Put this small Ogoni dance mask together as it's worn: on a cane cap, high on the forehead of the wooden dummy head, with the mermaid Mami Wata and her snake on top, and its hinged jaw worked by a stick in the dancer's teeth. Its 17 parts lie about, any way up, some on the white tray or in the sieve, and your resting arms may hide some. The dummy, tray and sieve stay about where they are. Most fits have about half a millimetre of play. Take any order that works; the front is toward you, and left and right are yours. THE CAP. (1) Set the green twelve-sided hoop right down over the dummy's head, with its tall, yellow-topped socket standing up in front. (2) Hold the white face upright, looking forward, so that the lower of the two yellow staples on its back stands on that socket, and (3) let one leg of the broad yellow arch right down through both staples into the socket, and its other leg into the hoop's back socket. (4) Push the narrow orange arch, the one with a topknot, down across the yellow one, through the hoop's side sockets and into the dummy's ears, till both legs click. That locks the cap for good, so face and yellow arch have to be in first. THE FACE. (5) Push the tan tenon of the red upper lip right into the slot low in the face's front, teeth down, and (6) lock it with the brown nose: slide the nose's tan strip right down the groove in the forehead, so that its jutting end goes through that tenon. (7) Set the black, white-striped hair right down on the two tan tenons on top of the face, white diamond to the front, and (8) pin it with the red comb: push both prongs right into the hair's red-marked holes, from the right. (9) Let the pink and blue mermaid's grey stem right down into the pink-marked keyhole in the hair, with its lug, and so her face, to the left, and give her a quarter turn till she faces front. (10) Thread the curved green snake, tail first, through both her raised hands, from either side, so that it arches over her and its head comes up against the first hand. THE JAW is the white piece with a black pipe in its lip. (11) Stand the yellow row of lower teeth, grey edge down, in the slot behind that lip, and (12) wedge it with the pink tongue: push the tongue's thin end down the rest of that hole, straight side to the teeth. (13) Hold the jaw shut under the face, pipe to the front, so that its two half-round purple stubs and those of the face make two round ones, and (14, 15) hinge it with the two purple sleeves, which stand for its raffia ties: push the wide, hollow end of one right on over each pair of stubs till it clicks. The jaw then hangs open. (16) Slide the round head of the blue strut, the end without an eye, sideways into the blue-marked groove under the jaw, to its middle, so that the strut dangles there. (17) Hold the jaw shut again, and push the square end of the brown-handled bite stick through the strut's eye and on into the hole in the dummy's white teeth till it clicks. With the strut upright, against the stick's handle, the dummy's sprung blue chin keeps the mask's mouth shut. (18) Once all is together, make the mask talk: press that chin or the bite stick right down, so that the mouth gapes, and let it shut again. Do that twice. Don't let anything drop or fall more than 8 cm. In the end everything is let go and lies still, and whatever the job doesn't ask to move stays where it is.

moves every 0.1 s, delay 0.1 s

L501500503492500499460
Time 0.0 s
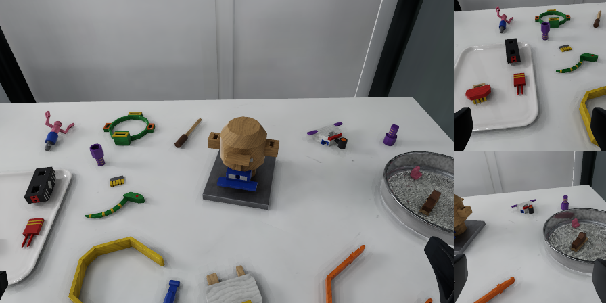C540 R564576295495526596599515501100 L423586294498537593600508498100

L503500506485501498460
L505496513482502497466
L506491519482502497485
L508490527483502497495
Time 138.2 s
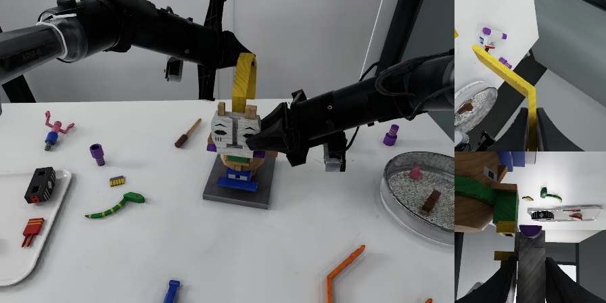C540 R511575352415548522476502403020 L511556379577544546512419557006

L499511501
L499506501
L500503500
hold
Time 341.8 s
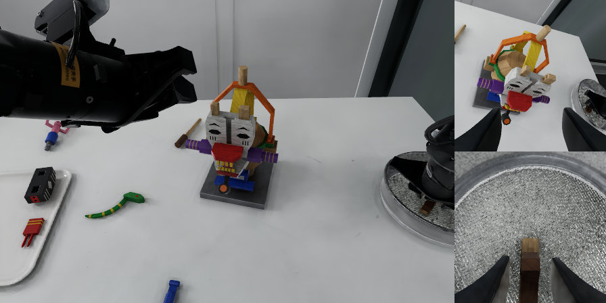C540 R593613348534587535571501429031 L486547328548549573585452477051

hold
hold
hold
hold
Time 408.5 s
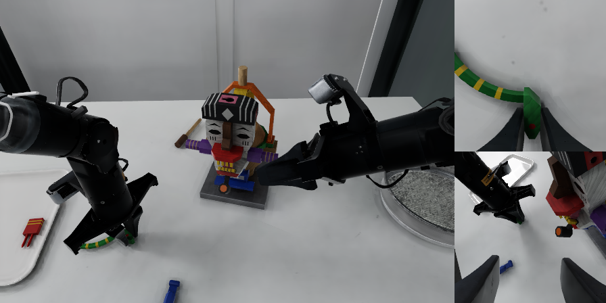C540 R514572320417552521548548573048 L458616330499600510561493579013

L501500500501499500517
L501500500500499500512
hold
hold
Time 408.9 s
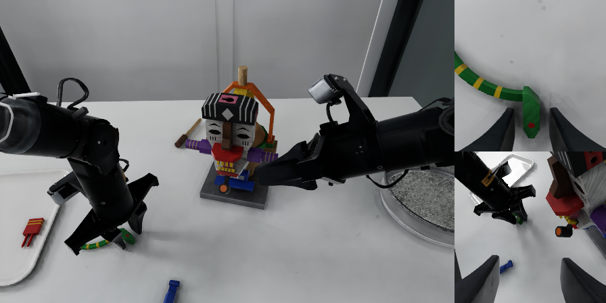C540 R514572320417552521548548573048 L458616330499599510561492579028

hold
hold
hold
hold
hold
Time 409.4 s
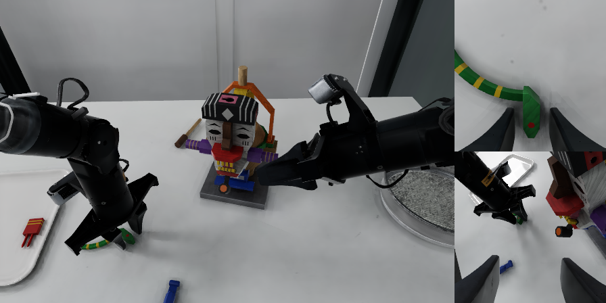C540 R514572320417552521548548573048 L458616330499599510561492579028

L500489500
L499479499
L498471498503504500500
L498468498506509500500
L492468502510515501500
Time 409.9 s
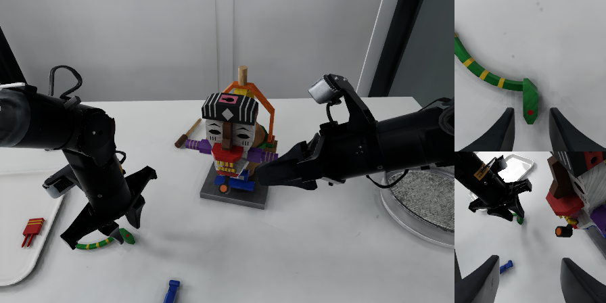C540 R514572320417552521548548573048 L458609330500599513563490577028

L487470505512519503500
L477474511513519505500
L470476518513517506500
L470479521512513505500
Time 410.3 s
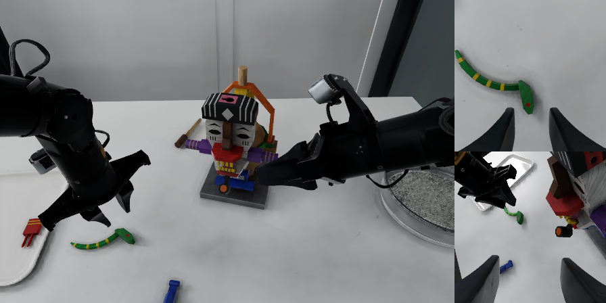C540 R514572320417552521548548573048 L453600332500597525577484562028

L469482524512511506500
L468485526512509506500
L465485528513509506500
L474488522511507505500
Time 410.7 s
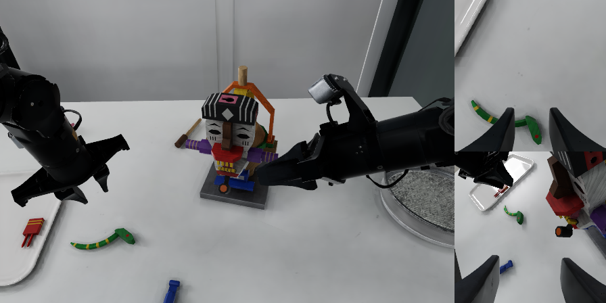C540 R514572320417552521548548573048 L443595340498593537584482551028

L474490523511506505500
L472492525512506506500
L466492529514507507500
L474495522511506506500
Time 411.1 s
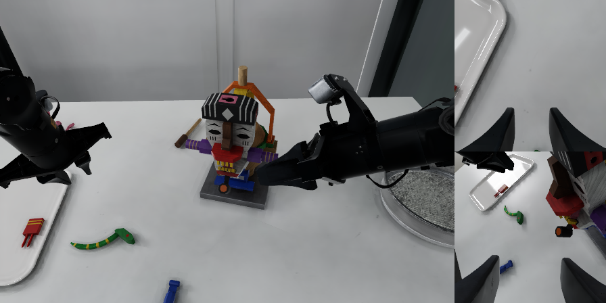C540 R514572320417552521548548573048 L435592348496587548588480544028

L475498523511506506500
L472502525511506507500
L468503529513506508500
L466504531514507508500
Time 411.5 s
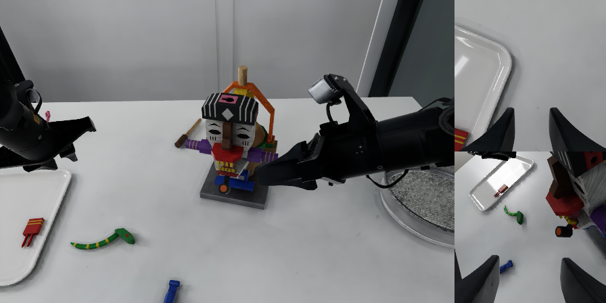C540 R514572320417552521548548573048 L427592355494582558591481537028

L467505532515508509500
L470505530514508509500
L471507531515508509500
L470509531516508509500
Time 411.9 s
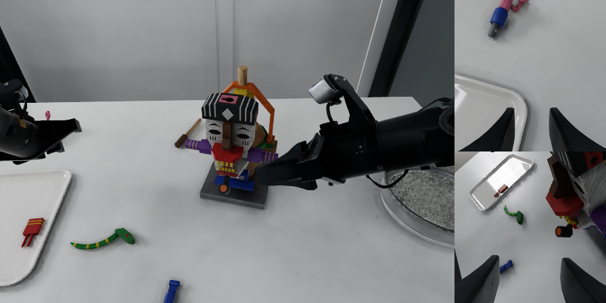C540 R514572320417552521548548573048 L417594364492571570595484528028

L474508527514507508500
L475510526515508508500
L474511528516508509500
L480508522513507507500
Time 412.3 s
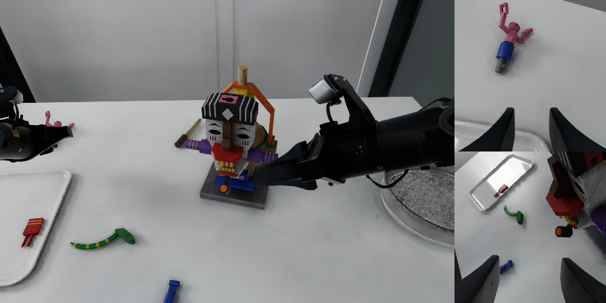C540 R514572320417552521548548573048 L408600374493558581598489516028

L480508522514507508500
L481506524516507508500
L483503522515507507500
L484502519515506507500
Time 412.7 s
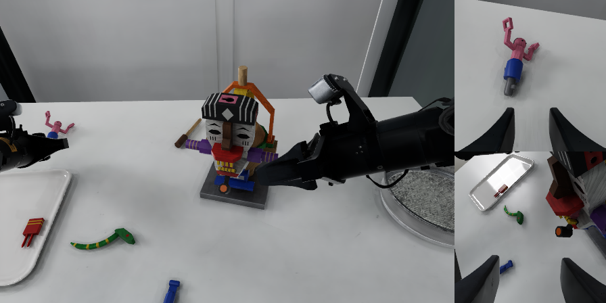C540 R514572320417552521548548573048 L402605380496546588599494508028

L487501517514506507500
L488501515513505507500
L489499513512504505500
L492496509509503504500
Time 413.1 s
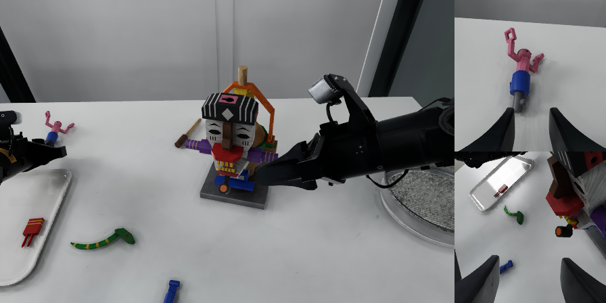C540 R514572320417552521548548573048 L399609385499536593600498502028

L493496508509503504500
L493497507509503505500
L493498507511503505500
L492498507511503505500
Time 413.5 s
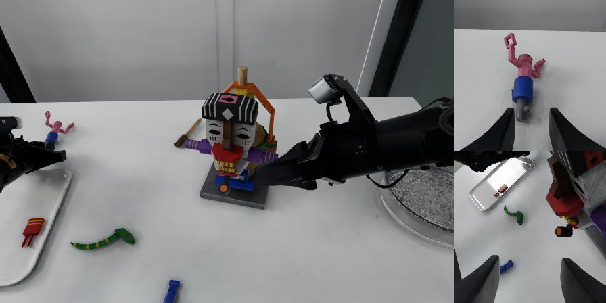C540 R514572320417552521548548573048 L398610386501530595600501498028

L492497507511504505500
L494495506508503504500
L495494504506501503500
L497493502504500502500
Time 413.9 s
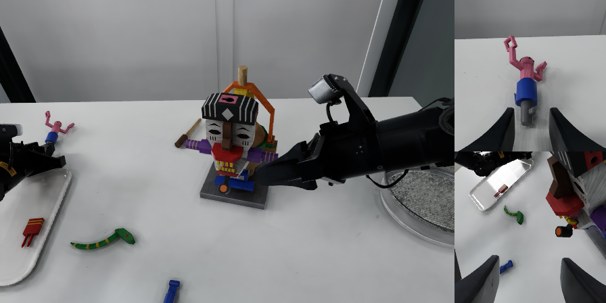C540 R514572320417552521548548573048 L397612388504523597600505495028

L496493502504500501500
L496493502503500501500
L496493502503499501500
L496494501
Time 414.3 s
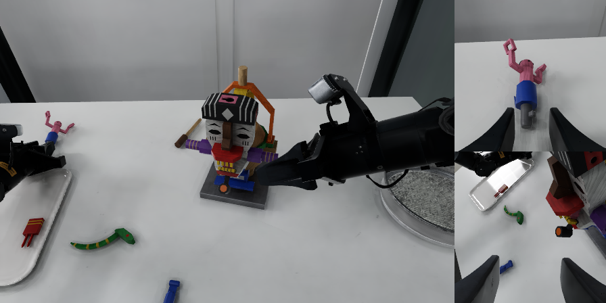C540 R514572320417552521548548573048 L397611388504521598600506494028

L497496500
L497497500
L498498500
hold
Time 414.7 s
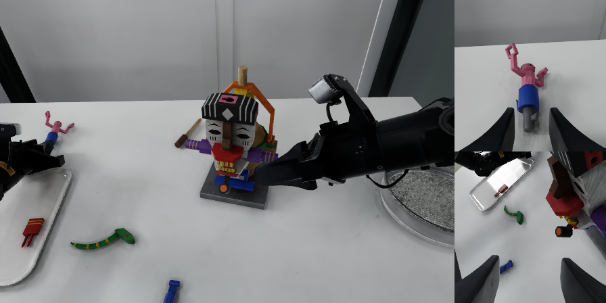C540 R514572320417552521548548573048 L396610388504520598600507495028

hold
hold
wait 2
L500501509
L500502516499500499500
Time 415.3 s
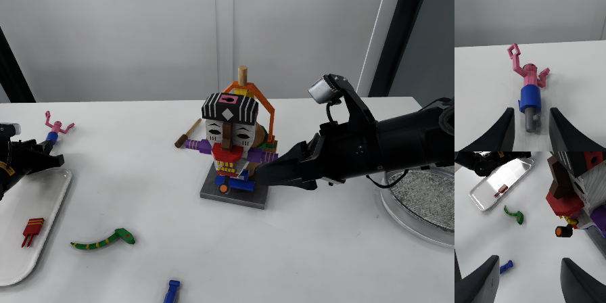C540 R514572320417552521548548573048 L396610389503519598600507495028

L500504517
L502509514497500498500
L504512512497500498500
L504512511497500499500
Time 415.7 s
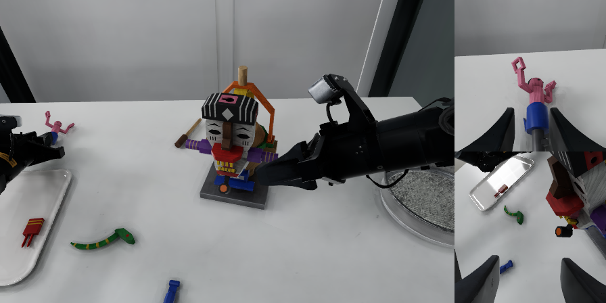C540 R514572320417552521548548573048 L395609394503518598600507496028

L503511509497500499500
L502510508497500499500
L502509507497500498500
L502509507497500498500
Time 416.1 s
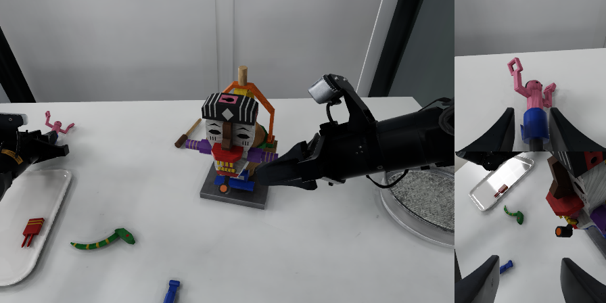C540 R514572320417552521548548573048 L395610397503518598600507496028

L503509506
L503509504
L504509502
L504508501
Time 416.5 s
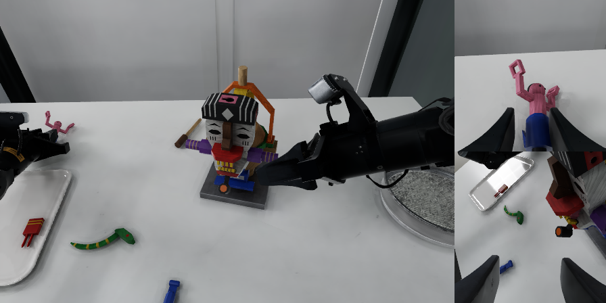C540 R514572320417552521548548573048 L395611399503519598600507496028

L503508500
L503507500
L503507500
L503507500
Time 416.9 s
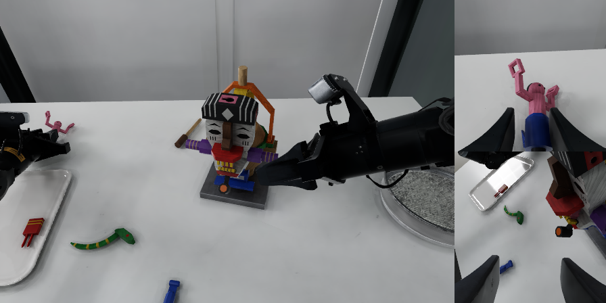C540 R514572320417552521548548573048 L395611399503519598600506496028

L502506499
L501505499499500500472
L501503499500500500472
L501500500500500500479
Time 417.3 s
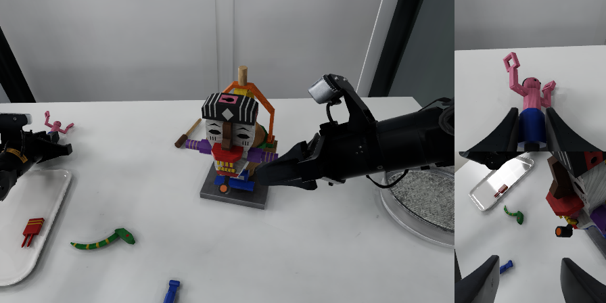C540 R514572320417552521548548573048 L395612399503520598600506496021

L500500500500500501479
L500500500500500501479
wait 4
R503499497506496497481 L501490498501501502490
R506498494512493494481 L501479497501502503490
R510496491516490491490 L505467492503506508490
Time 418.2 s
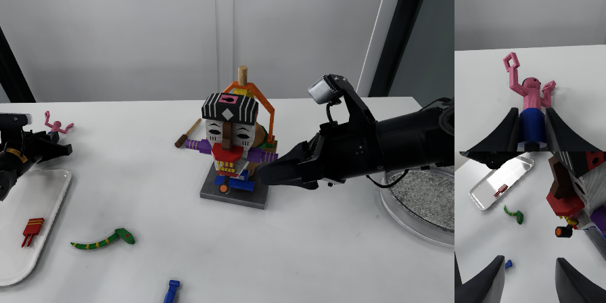C540 R514572320417552521547545576034 L396612399503521598600506496021

R512495488517490491500 L510456488506510513490
R511497490513492493500 L508462489506509512490
R511497489512494493500 L510463485507510512490
R513496488513494492500 L513462481507510512490
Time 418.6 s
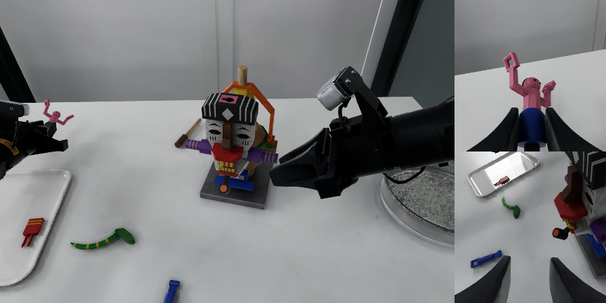C540 R517570317419554523541525588030 L399602395511519598597519486021

R512496488512495493500 L513464482506510512490
R512495488512495493500 L516463480507510512490
R513494488512496493500 L519464477507511512490
R513493488512496493500 L520466476507511511490
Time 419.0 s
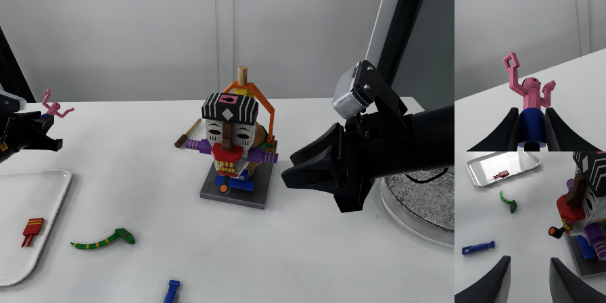C540 R521568314421556526538510592030 L404594390519516597592531477021

R512493488512497493500 L523467475507511511490
R512493488512497492500 L525467474507511510490
R512493489513498492500 L526468472507512510490
R511494491512497491500 L528470471507512510490
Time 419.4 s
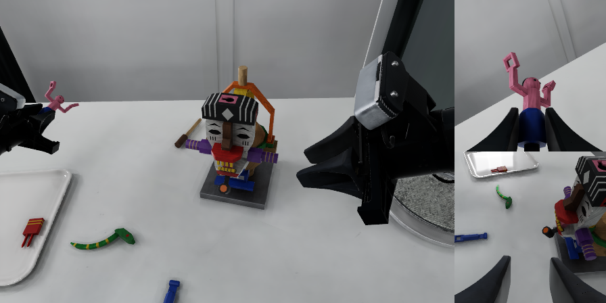C540 R524564311424557532534493594030 L411585382529514595585543468021

R509496492512497491500 L530472471507512510490
R509497494511496491500 L530474471507512509490
R507500497507498493500 L533476471506512509490
R506502499503500496500 L534477470506513508490
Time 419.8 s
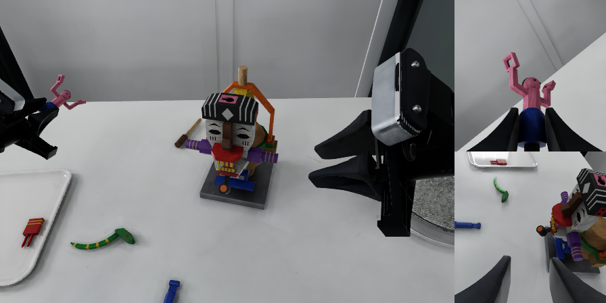C540 R527562309427559536528477593030 L419578373539513591575554461021

R504503500 L536478469506513508490
R503502501 L537480469506513508490
R503502501 L537482470506513507490
R503502501 L537483470506513507490
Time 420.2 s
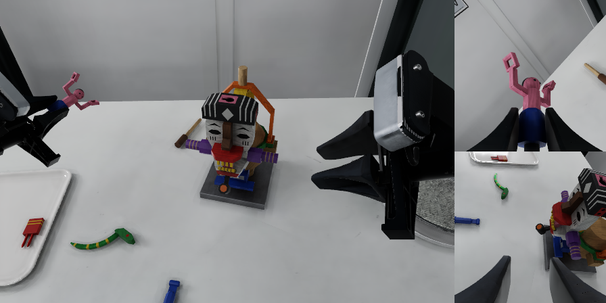C540 R527562309428559536526475593030 L430572364550512586563562454021

R503502501 L538485470506513507490
R502502501 L538486470506513507490
R502502500 L539487469506514506490
L539488470506514506490
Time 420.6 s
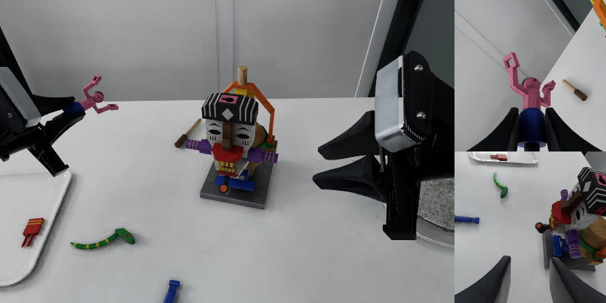C540 R528562309429560537527475593030 L443568354561513578549571449021

L539489470506514506490
L539490470506514506490
L539492471505515506490
L539493471505515505490
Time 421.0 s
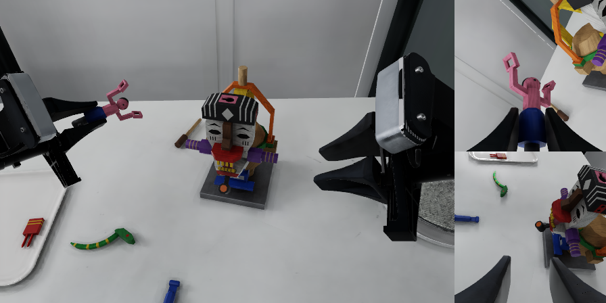C540 R528563309429560537527475593030 L456566345572514568536577447021

L539494471505515505490
L540496472505515505490
L540497473504515505490
L538498474504515505490
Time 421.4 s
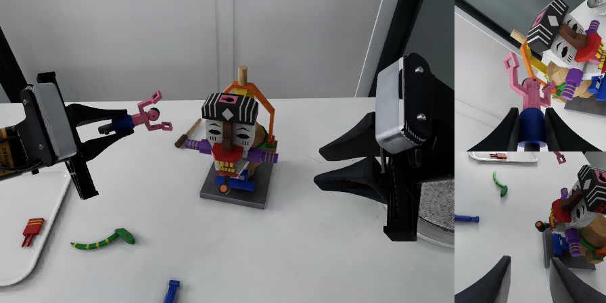C540 R528563309429560537527475593030 L467565338580515557523581446021

L538499475504515506490
L538500477504514506490
L537499480504514506490
L538500482504514506490
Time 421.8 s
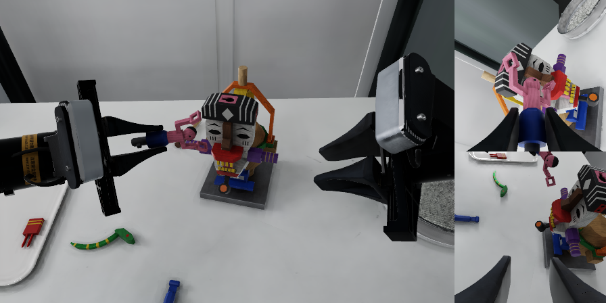C540 R528563309429560537527475593030 L480566330588519543509583446021

L539502483504514506490
L539505483504513506490
L536508486504512506490
L531508490504511506490
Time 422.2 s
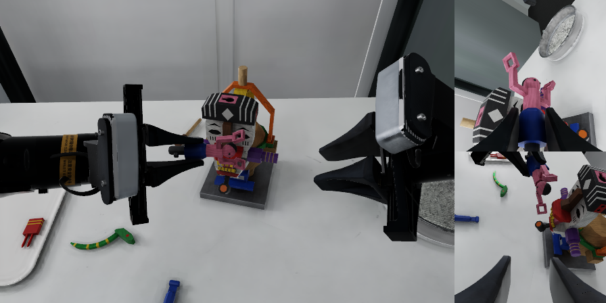C540 R528563309429560537527475593030 L495567323593524527493586450021

L526507493503509505490
L522506495503507505490
L517504496502505504490
L513505498503504503490
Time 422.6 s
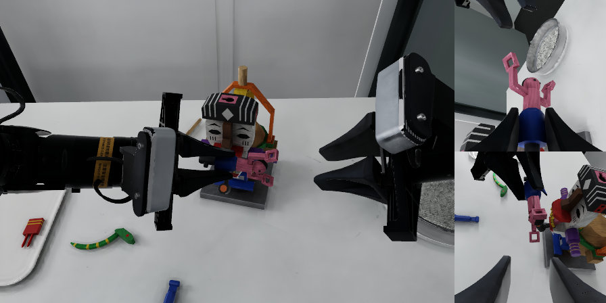C540 R528563309429560537527475593030 L502569321594528520484587453021

L510505499503503503490
L509505500503503503490
L508504501502503503490
L508503501502503503490
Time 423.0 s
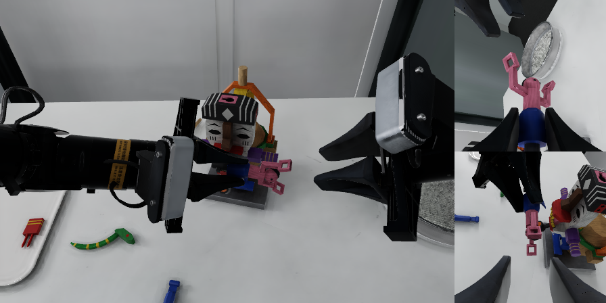C540 R528563309429560537527475593030 L506571320594530516479588457021

L507503501502503503490
L506503500502502503490
L504502501
L502500501
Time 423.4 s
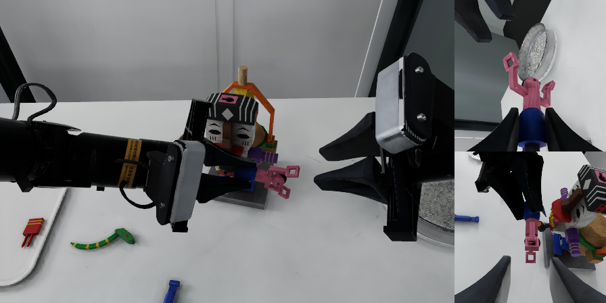C540 R528563309429560537527475593030 L508572320593533514475588460021

hold
hold
hold
hold
hold
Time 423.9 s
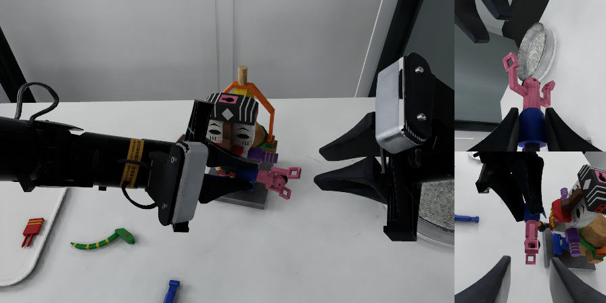C540 R528563309429560537527475593030 L508572320593533514474588460021

hold
hold
hold
R494505505
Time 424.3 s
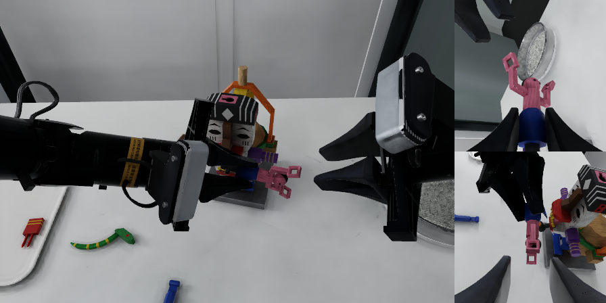C540 R528563309429560537527475593030 L508572320593533514474588460021

R489509508501500499500
R488510510
R488510509
R489509508
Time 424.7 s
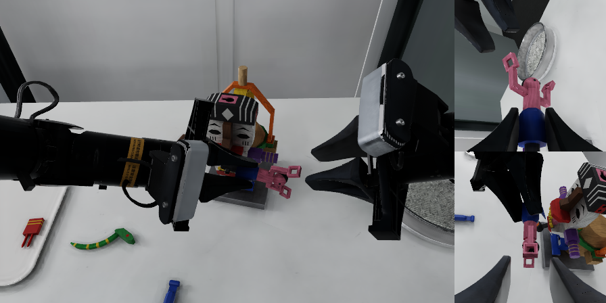C540 R526565311430561539528473592030 L508572320593533514474588460021

R489508506
R490507505
R490507505
R491506504
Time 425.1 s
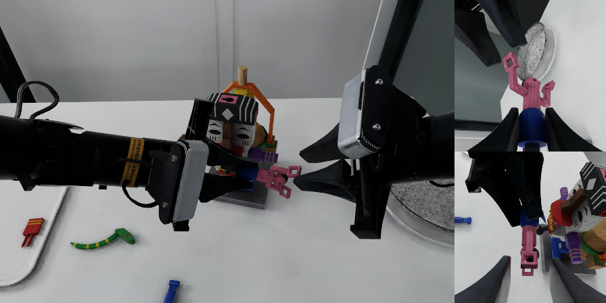C540 R523567312430560538527473592030 L508572320593533514474588460021

R492506504
R493506503
R494505502
R496504501
